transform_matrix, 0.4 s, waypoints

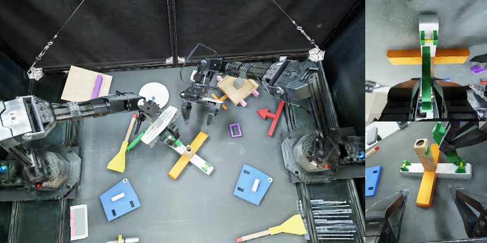R 121 -64 83, -85 25 -46, 40 87 -28, 67. L 60 12 99, -39 -46 -80, 75 -67 2, 13. Camera -160 -4 981, 32 -1 -95, -7 -100 -1
right matrix: -0.332 0.400 -0.854 0.121 0.421 0.873 0.245 -0.064 0.844 -0.278 -0.458 0.083; gripper: 0.067
left matrix: 0.538 0.746 -0.393 0.060 0.588 -0.666 -0.460 0.012 -0.604 0.017 -0.797 0.099; gripper: 0.013

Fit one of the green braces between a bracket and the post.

right matrix: -0.334 0.399 -0.854 0.121 0.421 0.874 0.244 -0.064 0.843 -0.278 -0.460 0.083; gripper: 0.068
left matrix: 0.525 0.758 -0.388 0.065 0.593 -0.652 -0.473 0.011 -0.611 0.019 -0.791 0.096; gripper: 0.000
